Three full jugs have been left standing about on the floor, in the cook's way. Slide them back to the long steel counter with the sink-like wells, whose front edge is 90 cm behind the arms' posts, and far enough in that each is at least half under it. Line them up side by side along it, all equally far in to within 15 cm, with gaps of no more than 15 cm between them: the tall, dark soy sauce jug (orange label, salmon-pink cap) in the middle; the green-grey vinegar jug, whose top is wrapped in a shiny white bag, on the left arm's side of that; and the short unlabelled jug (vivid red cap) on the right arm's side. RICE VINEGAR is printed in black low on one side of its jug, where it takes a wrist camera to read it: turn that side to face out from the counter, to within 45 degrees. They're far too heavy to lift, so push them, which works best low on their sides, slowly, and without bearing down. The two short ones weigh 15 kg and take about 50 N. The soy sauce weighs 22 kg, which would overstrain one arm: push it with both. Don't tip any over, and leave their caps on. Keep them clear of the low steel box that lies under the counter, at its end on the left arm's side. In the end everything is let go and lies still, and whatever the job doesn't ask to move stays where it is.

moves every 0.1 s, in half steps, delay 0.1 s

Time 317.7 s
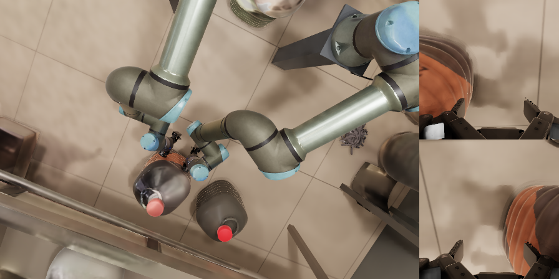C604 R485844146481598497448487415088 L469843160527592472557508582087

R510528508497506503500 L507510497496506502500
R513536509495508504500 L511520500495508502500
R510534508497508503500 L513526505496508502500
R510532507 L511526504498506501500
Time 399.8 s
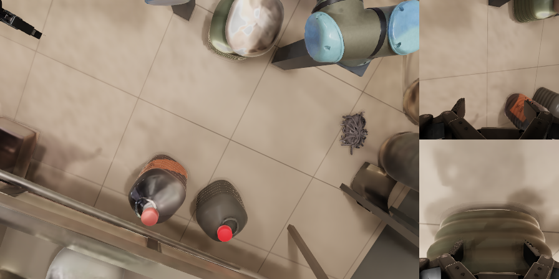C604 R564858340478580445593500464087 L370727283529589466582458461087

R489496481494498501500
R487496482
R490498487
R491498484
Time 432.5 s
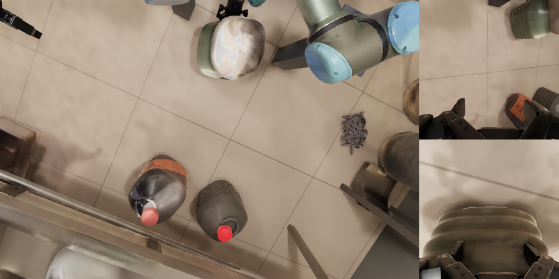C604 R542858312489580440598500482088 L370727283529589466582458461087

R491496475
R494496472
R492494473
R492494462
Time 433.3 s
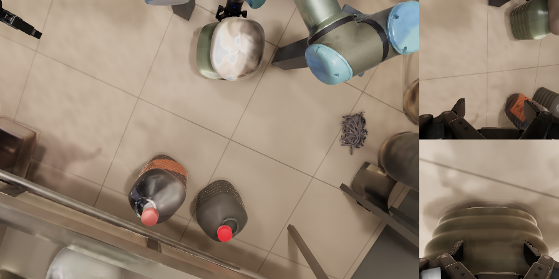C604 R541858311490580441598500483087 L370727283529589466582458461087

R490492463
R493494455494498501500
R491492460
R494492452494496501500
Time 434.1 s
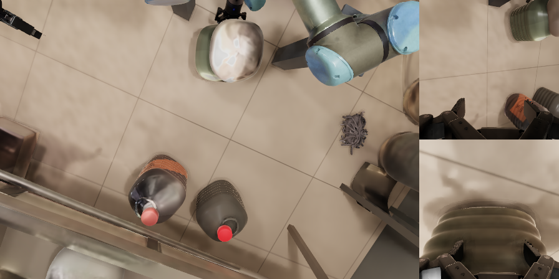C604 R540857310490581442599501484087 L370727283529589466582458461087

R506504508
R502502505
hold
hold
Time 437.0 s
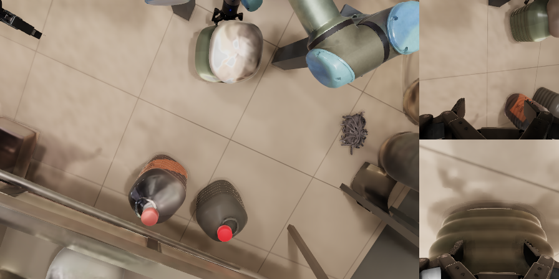C604 R536858310490581442599501484087 L370727283529589466582458461087

R498498490497498499500
R496498482494498501500
R495498480
R495500489
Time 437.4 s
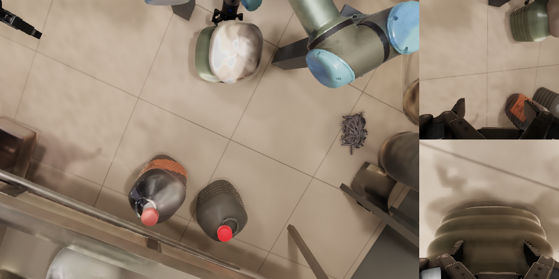C604 R536858308490580440599501485088 L370727283529589466582458461087

R498500486
R499498483
R499498478
R499498474
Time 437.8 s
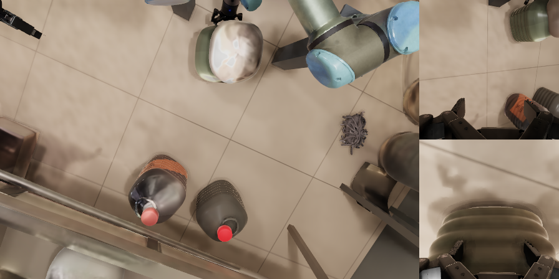C604 R535858308490580441599502485087 L370727283529589466582458461087

R497498473
R500496465
R493496466
R500500500500500500500
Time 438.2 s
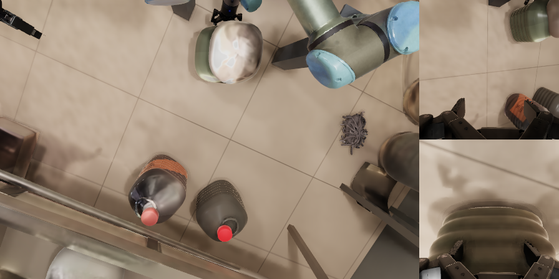C604 R535858308490580441599501485087 L370727283529589466582458461087

R500500500
R508506507
R503504507
R502504505
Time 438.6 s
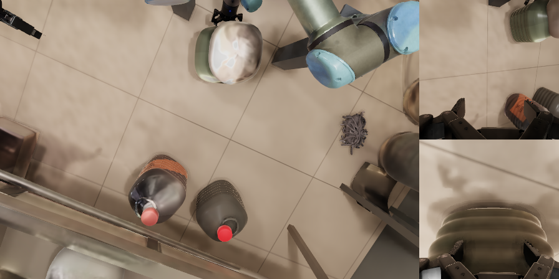C604 R536858308490580441599502485087 L370727283529589466582458461087

R499498492497500499500
R496498482
R495498480
R496498486
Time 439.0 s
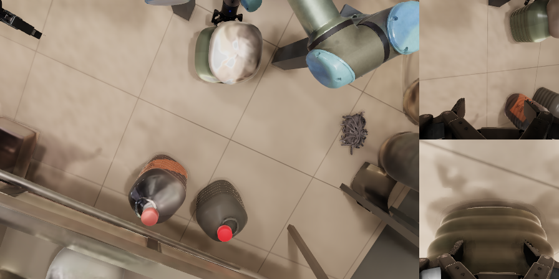C604 R535858307490580441599501485088 L370727283529589466582458461087

R499498483
R498498481
R499496478
R497496473
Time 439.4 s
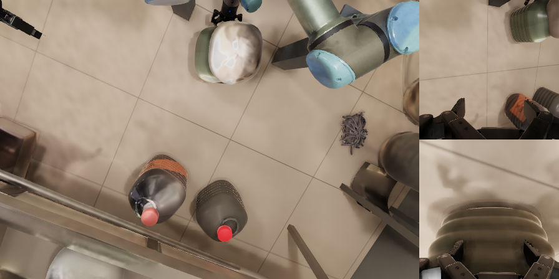C604 R535858307490580441599501485087 L370727283529589466582458461087

R494496472
R498496466
R494494468
R500500500500500500500
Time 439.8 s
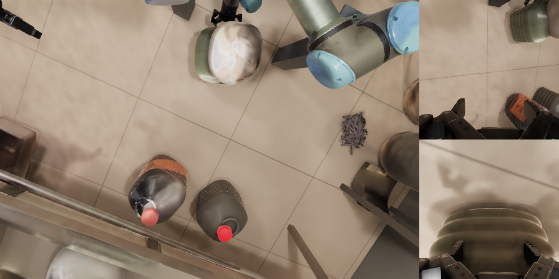C604 R535858307490581442599502485087 L370727283529589466582458461087

R500500500
R505506502
R500504500
R502504505
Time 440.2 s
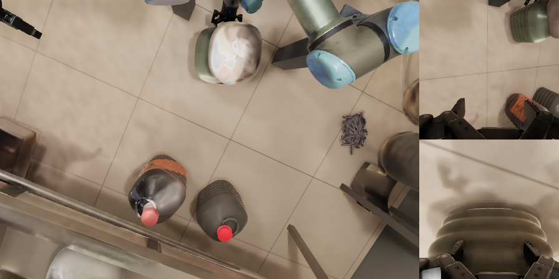C604 R535858307490581442599502485087 L370727283529589466582458461087

R499498492497498499500
R494498483493498499500
R494498481
R493496485
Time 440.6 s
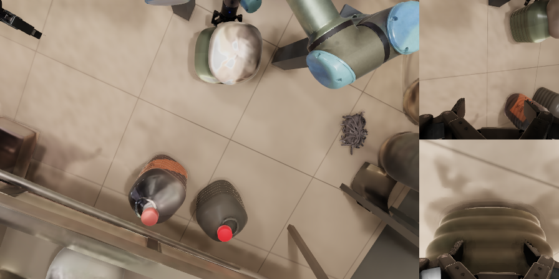C604 R535858307491580440599501486088 L370727283529589466582458461087

R497496484
R496496477
R494496476
R498498472
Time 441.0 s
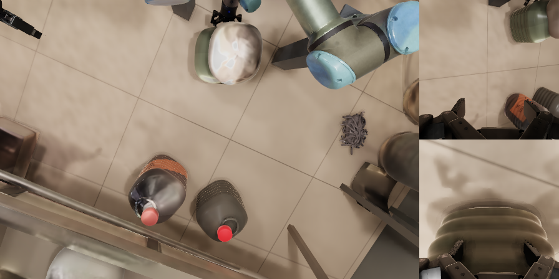C604 R535858307491580441599501486088 L370727283529589466582458461087

R493496470499500503500
R499496468
R494496468
R496496458
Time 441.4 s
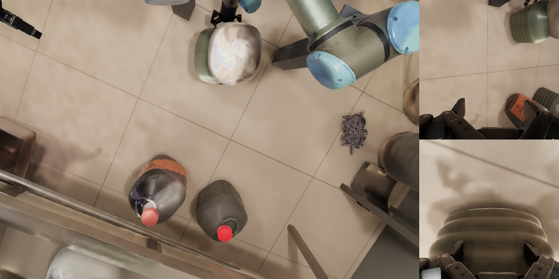C604 R535858306491581441599501486087 L370727283529589466582458461087

R491494460497498503500
R498496457
R493494461
R500500500500500500500
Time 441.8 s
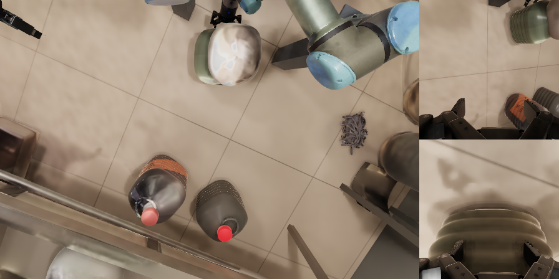C604 R534858305491581442599502487087 L370727283529589466582458461087

R500500500
R509506511
R503504507
R502504505
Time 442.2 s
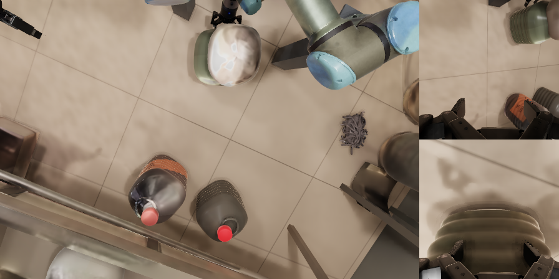C604 R535858306490581443599502487087 L370727283529589466582458461087

R499500492496500500500
R496498482494500501500
R494498481
R495500485
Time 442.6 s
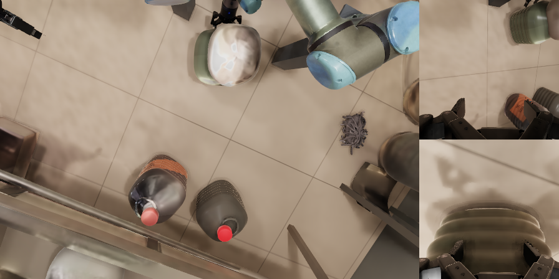C604 R534858305490580440599502487087 L370727283529589466582458461087

R497500488
R498500486
R499498483
R500496480
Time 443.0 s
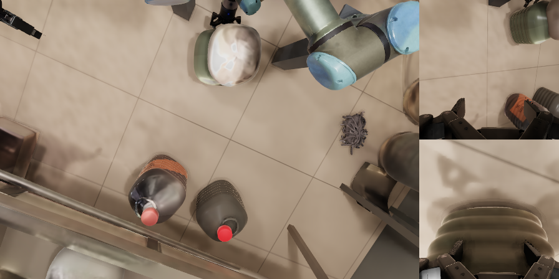C604 R533858305490580441599503487088 L370727283529589466582458461087

R500496476
R501496473
R500496467496500502500
R497494469
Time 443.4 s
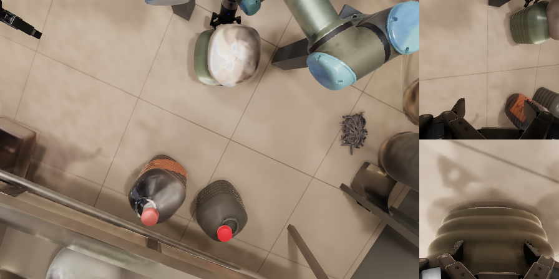C604 R533858305490581442599503487087 L370727283529589466582458461087

R499494463496498502500
R494494463
R500500500500500500500
R500500500
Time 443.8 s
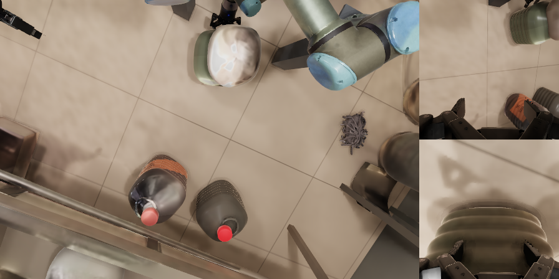C604 R533858303490581443599504488088 L370727283529589466582458461087

R510508513
R507506510
R502504505
R499498492497498499500
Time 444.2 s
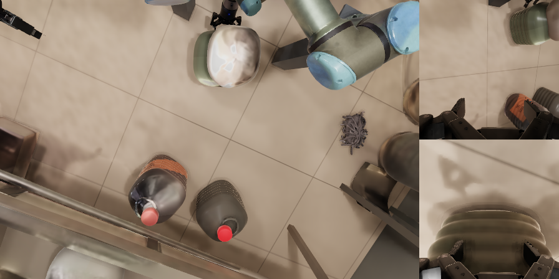C604 R534858305489581442599504487087 L370727283529589466582458461087

R494496481495496498500
R492496482
R491498491
R496498486
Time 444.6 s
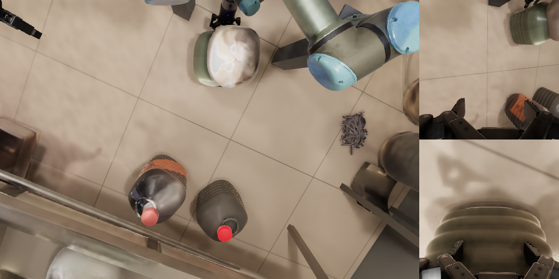C604 R533858303491580441599502489088 L370727283529589466582458461087

R497498484
R498498481
R497498479501500502500
R500496476
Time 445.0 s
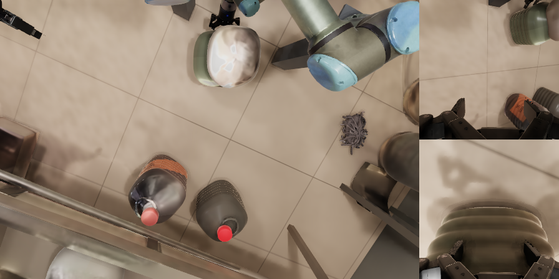C604 R533858303491581441599503488088 L370727283529589466582458461087

R496496467
R497496469
R500498465
R496496467496498502500
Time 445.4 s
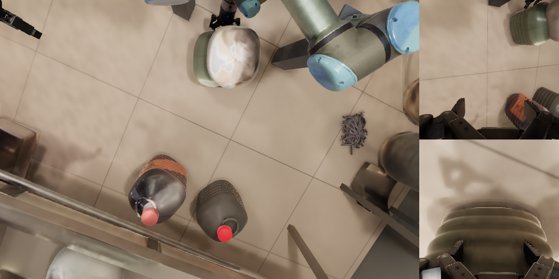C604 R532858303490582443599504489087 L370727283529589466582458461087

R497496460
R493494461497498503500
R500500500500500500500
R500500500
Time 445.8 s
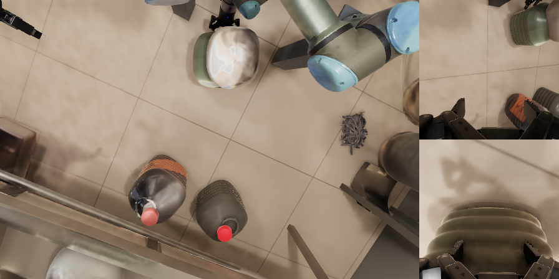C604 R532858302490582443599505490087 L370727283529589466582458461087

R508506507
R504504505
R502504505
R498498490497500499500
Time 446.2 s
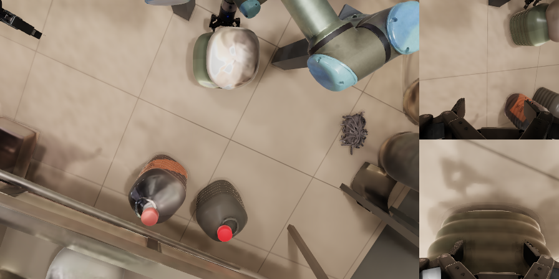C604 R533858303490582443599504489087 L370727283529589466582458461087

R494498483496500500500
R494498481
R494500487
R496498486
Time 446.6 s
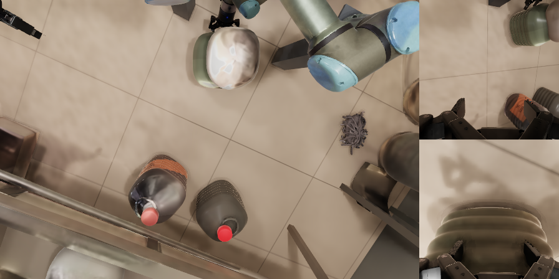C604 R532858301490581442599504489088 L370727283529589466582458461087

R499498483
R500496480
R498496477
R499496474
